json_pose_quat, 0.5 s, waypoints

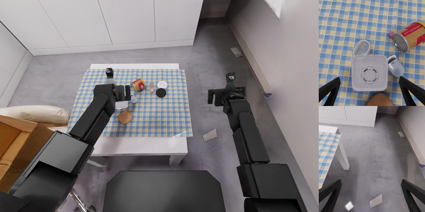R 605 -263 120, 84 -8 -54, 0 -99 14, 99. L 606 226 87, 51 7 -86, 12 -99 -1, 98. Base. Camera 220 25 647, 50 0 -87, 0 -100 0
{"right": {"position": [0.605, -0.263, 0.120], "rotation": [0.061, 0.878, 0.032, 0.474], "gripper": 0.099}, "left": {"position": [0.606, 0.226, 0.087], "rotation": [0.021, -0.962, -0.055, -0.267], "gripper": 0.098}, "base": [0.000, 0.000, 0.000]}

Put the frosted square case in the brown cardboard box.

{"right": {"rotation": [0.061, 0.877, 0.032, 0.475], "gripper": 0.100}, "left": {"position": [0.607, 0.229, 0.035], "rotation": [0.021, -0.965, -0.044, -0.258], "gripper": 0.100}}
